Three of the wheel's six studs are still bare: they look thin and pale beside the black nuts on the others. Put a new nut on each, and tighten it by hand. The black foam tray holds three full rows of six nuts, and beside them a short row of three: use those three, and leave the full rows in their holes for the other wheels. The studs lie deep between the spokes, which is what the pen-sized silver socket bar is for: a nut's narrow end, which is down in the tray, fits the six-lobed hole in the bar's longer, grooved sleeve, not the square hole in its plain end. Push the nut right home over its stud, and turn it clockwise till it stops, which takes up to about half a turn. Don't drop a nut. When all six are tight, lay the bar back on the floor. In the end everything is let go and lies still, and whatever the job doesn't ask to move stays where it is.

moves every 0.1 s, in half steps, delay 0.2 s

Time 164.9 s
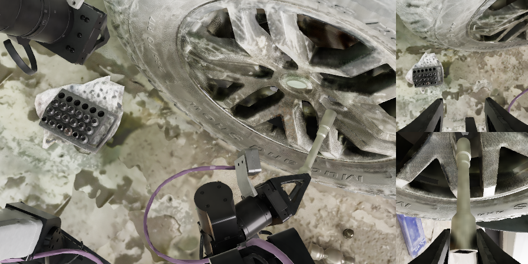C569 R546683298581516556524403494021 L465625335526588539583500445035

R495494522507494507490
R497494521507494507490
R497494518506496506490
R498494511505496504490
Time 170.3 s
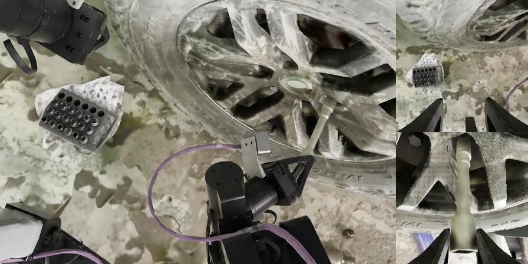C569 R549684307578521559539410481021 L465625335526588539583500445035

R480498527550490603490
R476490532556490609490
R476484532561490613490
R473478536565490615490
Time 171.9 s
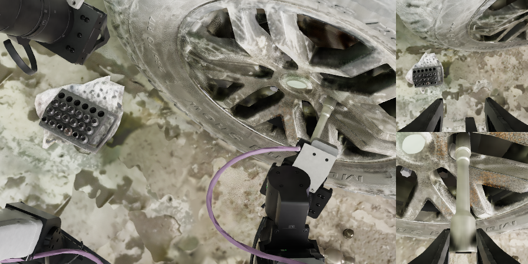C569 R548685309536550579591502458021 L465625335526588539583500445035

R499470517516502511490
R501472516515502505490
R501472516513502501490
R503472515511502498490
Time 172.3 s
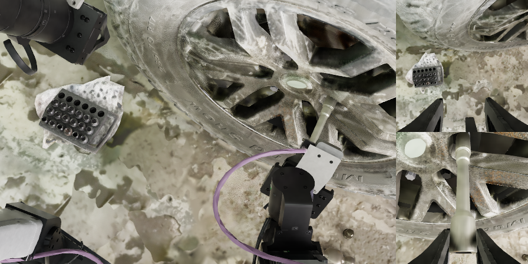C569 R547685309533550580590510457021 L465625335526588539583500445035

R503472515509500496490
R504474514508500495490
R504474514508500495490
R503474512508500495490
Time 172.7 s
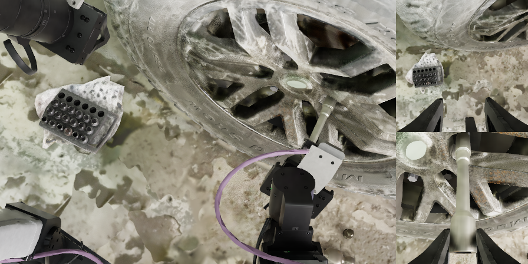C569 R547685309532550580589512457021 L465625335526588539583500445035

R503474512508500495490
R503474512508500495490
R503474512508500495490
R503476512508500495490
R503476512508500495490
R503474512508500495490
R503476512508500495490
R503474512508500495530
R503474512508500495530
R502480511506500494525
R495536484480496491500
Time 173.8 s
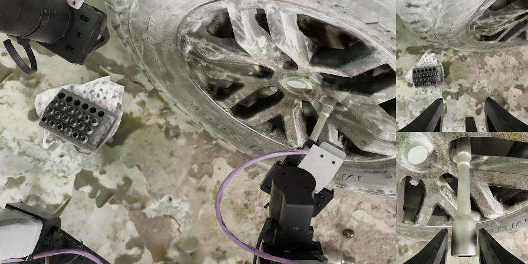C569 R548681312533545583588517456037 L465625335526588539583500445035

R491578468464494492500
R493584467461494492500
R493582467462496493500
R507560470465504463500
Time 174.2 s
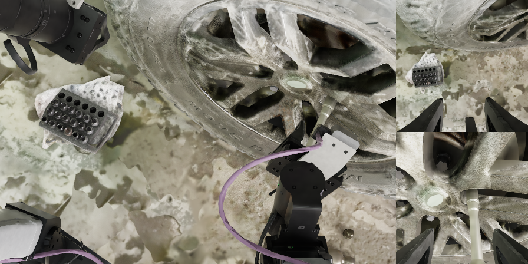C569 R549672315535533588588521457050 L465625335526588539583500445035

R520524475471510433500
R514518477469510408500
R508518478469510396500
R499534479469506415500
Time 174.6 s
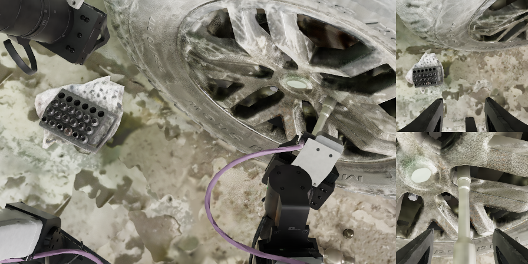C569 R549679312542538582590498456050 L465625335526588539583500445035

R497542481472504437500
R506518487484504465500
R506500494494504480500
R505492497499504491500
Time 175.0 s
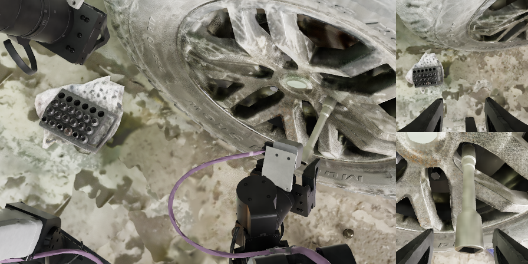C569 R547687309555533577581456461050 L465625335526588539583500445035

R503496498
R501504497
R501504497
R499504498
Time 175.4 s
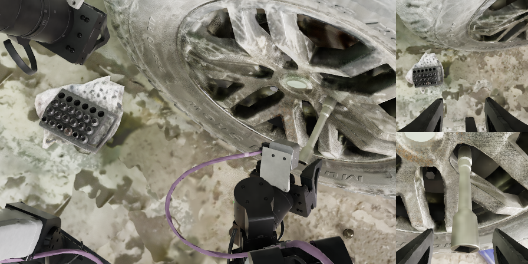C569 R548686309558529576577451460050 L465625335526588539583500445035

R499506498
R499506498
R499506498
R502506499
R502504499
hold
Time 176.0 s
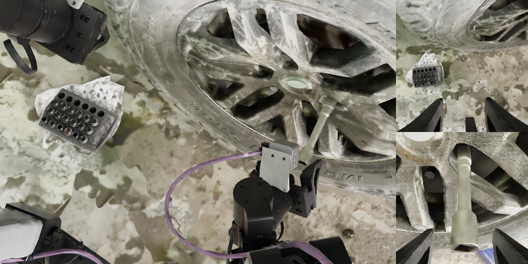C569 R548686309558529576577450460050 L465625335526588539583500445035

hold
hold
hold
hold
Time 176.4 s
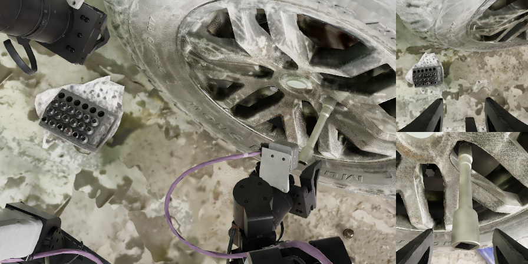C569 R548687308558530575577450460051 L465625335526588539583500445035

R498496501498502501500
R497492502496502500500
R497490502
R497482507
R495478508506502501500
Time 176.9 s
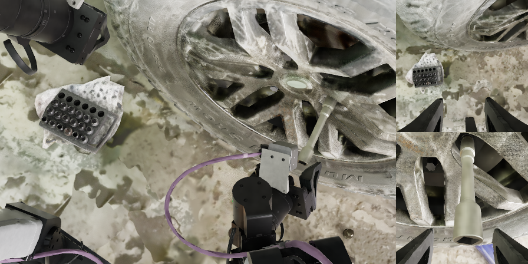C569 R548689308559533574577448463051 L465625335526588539583500445035

R497476509508502502500
R497474509508502502500
R497474509508502502500
R497478507508500502500
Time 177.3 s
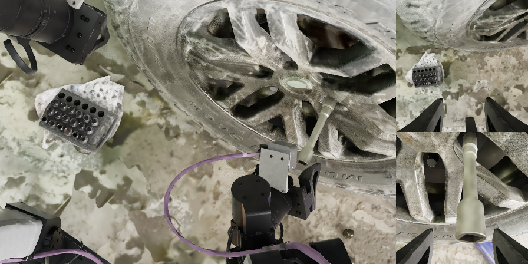C569 R548689308559534573577447463051 L465625335526588539583500445035

R498486504
hold
hold
hold
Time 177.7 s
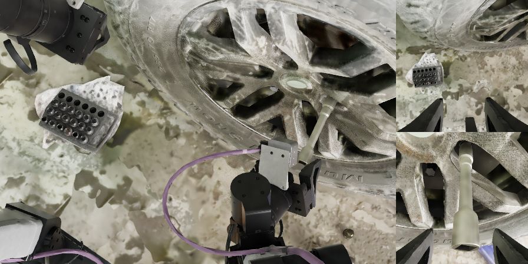C569 R548686309559532574577449461051 L465625335526588539583500445035

R500498500503500501460
R500498500503500501460
R500498500500500500468
R498500501500498500480
R498500501500498500480
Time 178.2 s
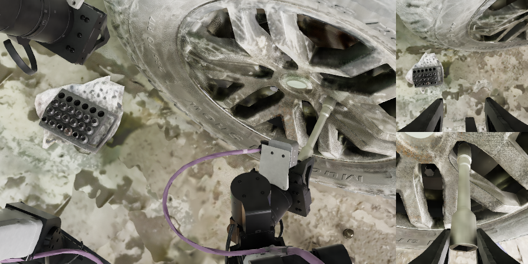C569 R548686309559532574576449461021 L465625335526588539583500445035

R498500501500500500480
R499506498496498505490
R500512496490496511490
R498504501496494524490
R496500505504492536490
R497492509513494546490
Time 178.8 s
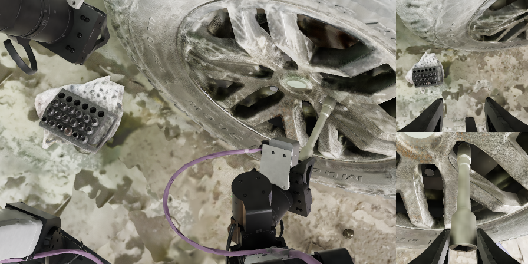C569 R548686308558533574578451461021 L465625335526588539583500445035

R498484516526496555490
R501484516526498552490
R504482517525500543490
R502482518520500528490
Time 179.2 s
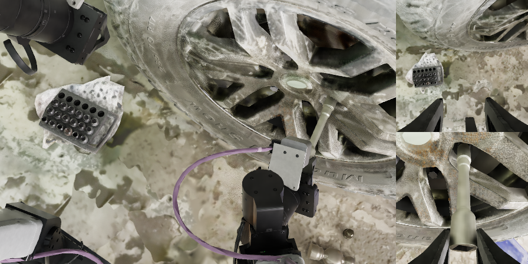C569 R548684308551540576585465461021 L465625335526588539583500445035

R499482520517500520490
R488476526533498548490
R478472536548494578490
R490476528550498582490
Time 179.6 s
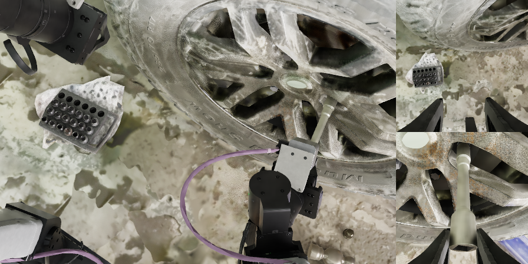C569 R548684308548542577587472460021 L465625335526588539583500445035

R500480519544500569490
R501476521536502553490
R501474521529502538490
R503474519525504527490
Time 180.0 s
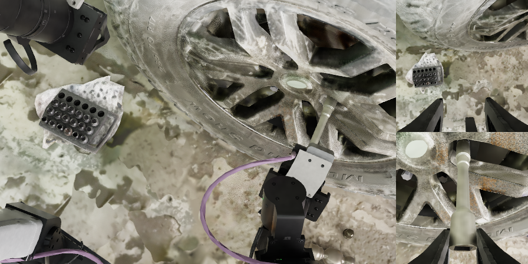C569 R548685308538543582591499458021 L465625335526588539583500445035

R503474519521504522490
R503472519522504519490
R505472518521504518490
R505472518519502514490
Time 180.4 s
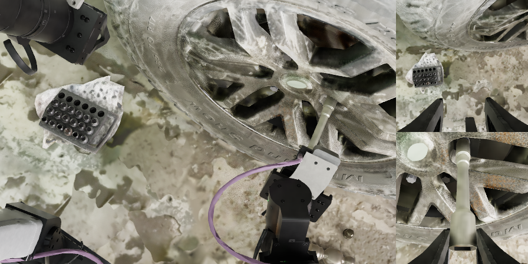C569 R547685308535544583591507458021 L465625335526588539583500445035

R504472517518502512490
R504472517515504509490
R504472517516504506490
R504472517516504506490
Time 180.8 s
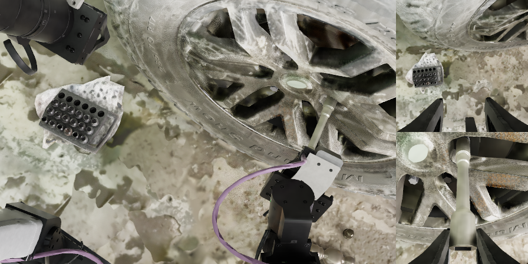C569 R547685308533544584590511458021 L465625335526588539583500445035

R505472518516504506490
R504472517515504505490
R503476515512502504490
R500478514511502502490
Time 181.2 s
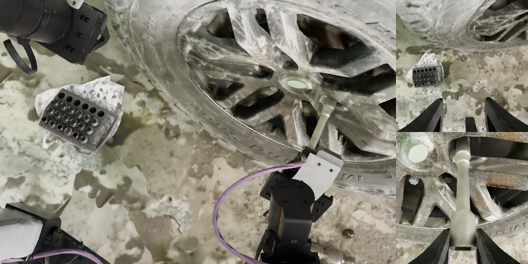C569 R547685308533544584590512458021 L465625335526588539583500445035

R500480512508502502490
R501484509504502500490
R500486507503502498490
R498488504500502496490
R498490501497502495490
R497492499493502493490
R496494498492502491490
R497498495491502489490
R496498491491502489490
R495498484490504488490
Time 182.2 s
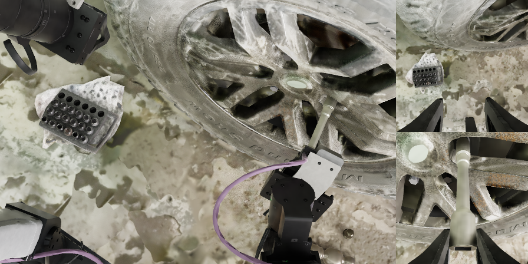C569 R547685308533545583590512458021 L465625335526588539583500445035

R490500470491504489490
R484500456491506489490
R472504442491500487490
R462510434490494485490
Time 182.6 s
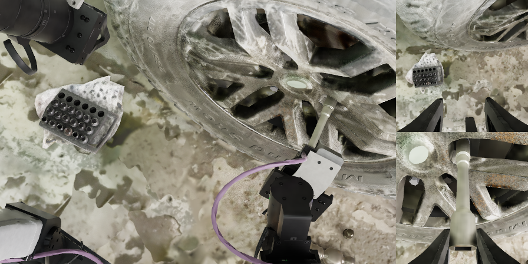C569 R547684308534545583590512457021 L465625335526588539583500445035

R453528445485478481490
R450544456480466477490
R451578468471454473490
R449606476463442472490
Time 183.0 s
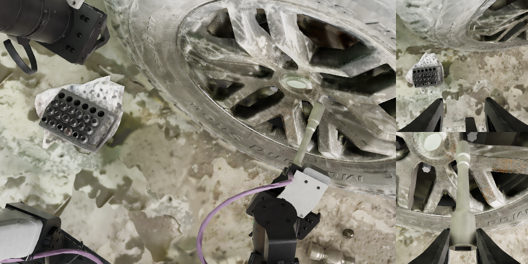C569 R540685300529546584591513461021 L465625335526588539583500445035

R447636480457434470490
R447644477457428470490
R451642479464424473490
R449636488472422475490
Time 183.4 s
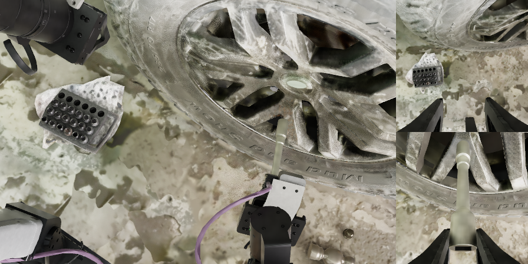C569 R533700298512558581598506482021 L465625335526588539583500445035

R448632498483418478490
R447636496490414480490
R451644486495416484490
R456650476497420488490
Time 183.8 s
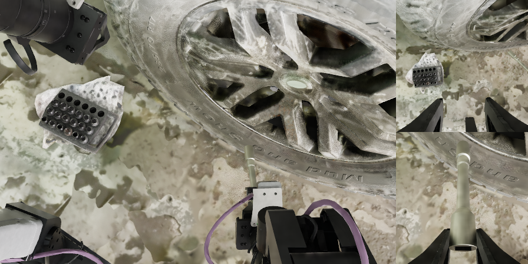C569 R528724296492570570599501510021 L465625335526588539583500445035

R462648467498436489490
R470642460496448491490
R472622461496460491490
R477606460495468492490
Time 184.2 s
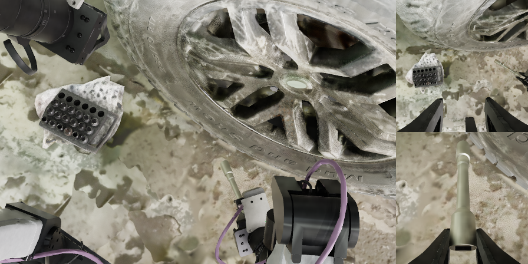C569 R526748296474572565594502535021 L465625335526588539583500445035

R481584463495474492507
R481574460495478492500
R482570454492480491500
R485572450490480492500
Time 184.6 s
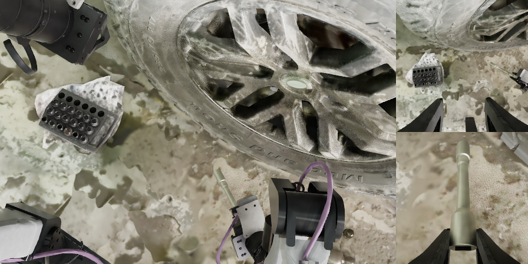C569 R525762296470571564591500542021 L465625335526588539583500445035

R486576445488480493500
R488578444488480493500
R487572442487482491500
R486568438485482491500
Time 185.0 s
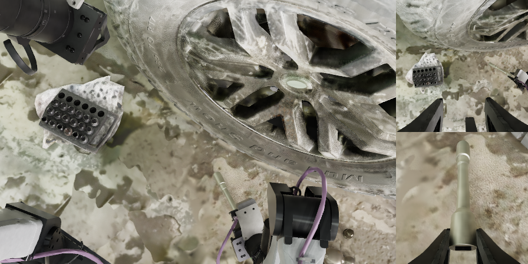C569 R525770297470570565591500542021 L465625335526588539583500445035

R484564432480484491500
R485560429477484491500
R486556426475484490500
R485554424473484491500
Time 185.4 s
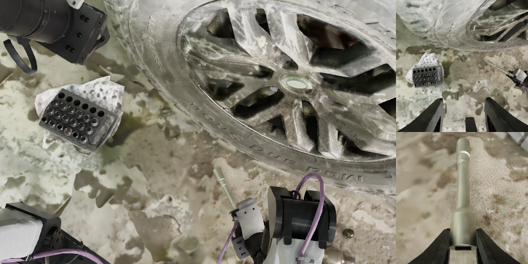C569 R526773299469566569590498543021 L465625335526588539583500445035

R485556422473484491500
R485556422473484491500
R485556422473484491500
R486552426473486491500
R486546433474488493500
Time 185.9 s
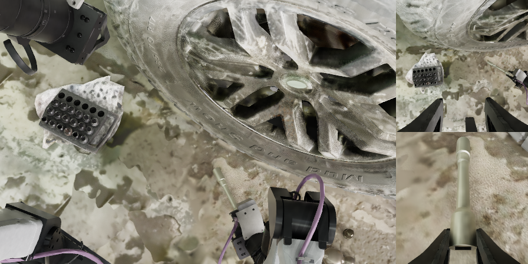C569 R526774298469566568589496545021 L465625335526588539583500445035

R489538445476492496500
R493528459482496497500
R494522473486498500500
R495514482488498500500
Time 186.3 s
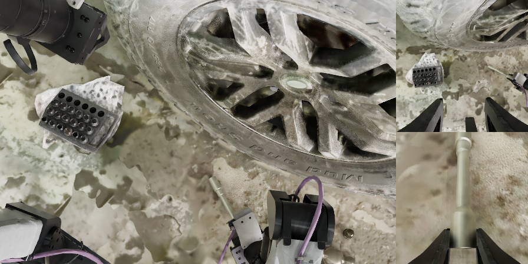C569 R525777292468571563587497548021 L465625335526588539583500445035

R498510489493500500500
R500504496
hold
R502496506
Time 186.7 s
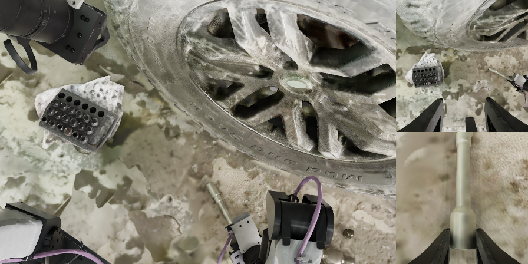C569 R524780289467574558587500550021 L465625335526588539583500445035

R503496508
R503494508
R503494508
R503494508
R503494508
R503494508
R503496508
R503496508503502501520
R503496508503502501520
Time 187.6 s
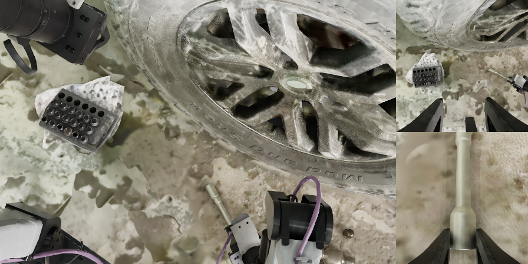C569 R524780288467575558587500550021 L465625335526588539583500445035

R501496509503500501512
R501496509
R500496507
R500496507
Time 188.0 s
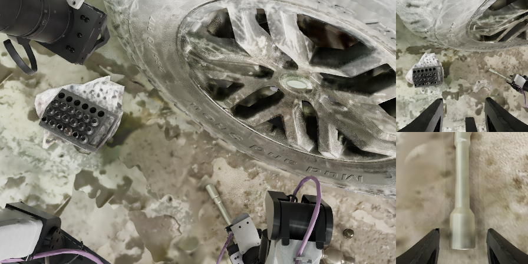C569 R524780288468575558587500549040 L465625335526588539583500445035

R502486506
R503478505504500500500
R504456500
R506434501506498498500
R510408501507496500500
R514392503507496500500
R515388497507496500500
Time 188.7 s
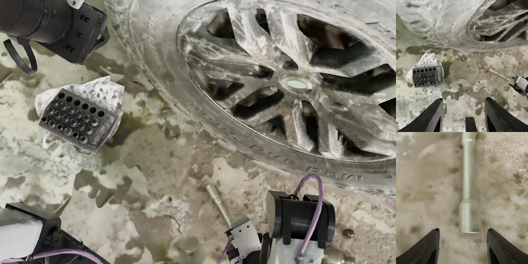C569 R524775285468576556587501549040 L465625335526588539583500445035

R509392492507496500500
R505418492506496501500
R503440493504496500500
R501466502504496500500
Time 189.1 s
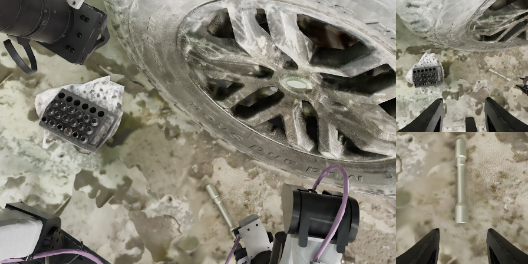C569 R527758283469575558588500548040 L465625335526588539583500445035

R499480503503494501500
R500488504
R500490504
R497492502
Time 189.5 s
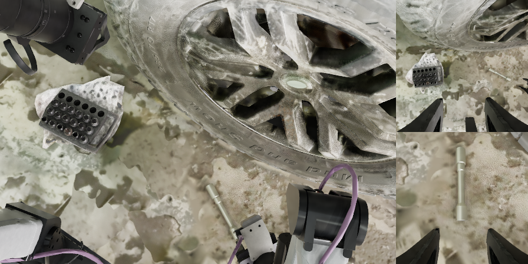C569 R527753283469575558588499548040 L465625335526588539583500445035

R496494500
R496496500
R496498498
hold
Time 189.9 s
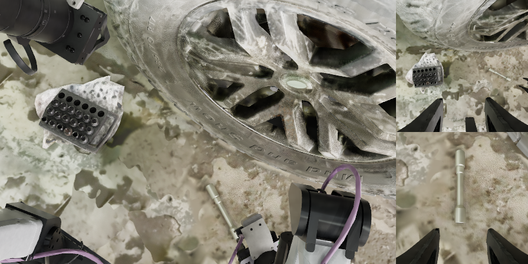C569 R527752283468574559587499549040 L465625335526588539583500445035

hold
hold
hold
hold
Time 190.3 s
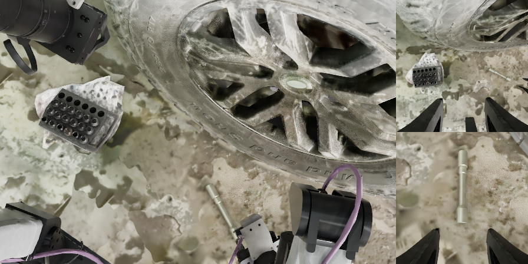C569 R527752283467575558587499550040 L465625335526588539583500445035

hold
hold
hold
hold
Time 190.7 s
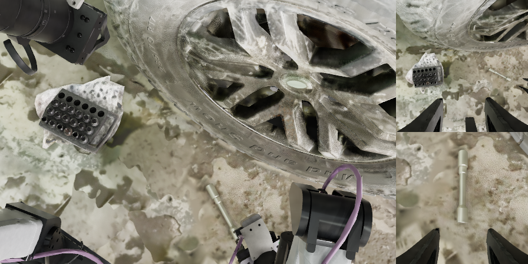C569 R527752283467575558587499550040 L465625335526588539583500445035

hold
hold
hold
hold
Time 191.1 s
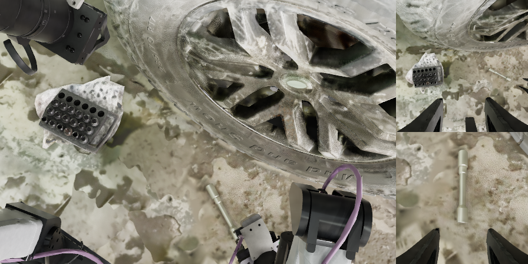C569 R527752283467575558587499550040 L465625335526588539583500445035

hold
hold
hold
hold
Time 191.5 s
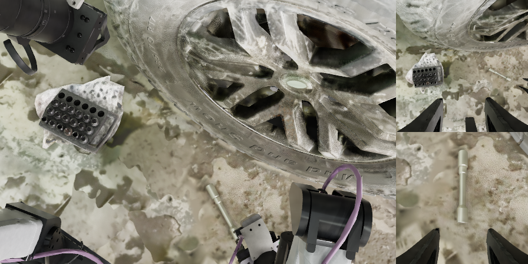C569 R527752283467575558587499550040 L465625335526588539583500445035

done
